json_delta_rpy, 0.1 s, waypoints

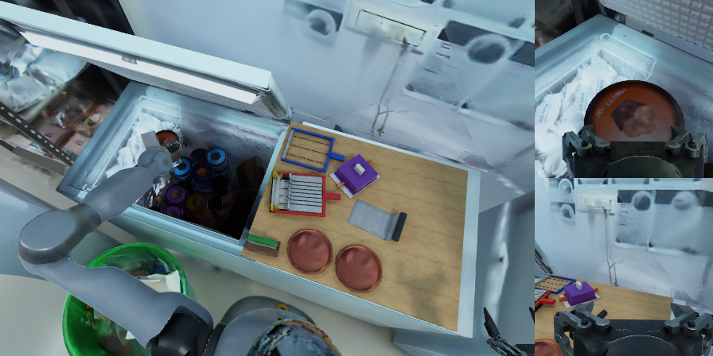R 297 -472 312, 91 31 -27, 33 -94 2, 103. L 541 641 48, 53 41 -74, 62 -79 1, 91. Camera 104 57 1068, 39 14 -91, 33 -95 0

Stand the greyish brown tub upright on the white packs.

{"left": {"position": {"x": -10.1, "y": 60.0, "z": -10.0}, "rotation": {"roll": 0.4, "pitch": 0.0, "yaw": 7.8}, "grip": 0.49}}
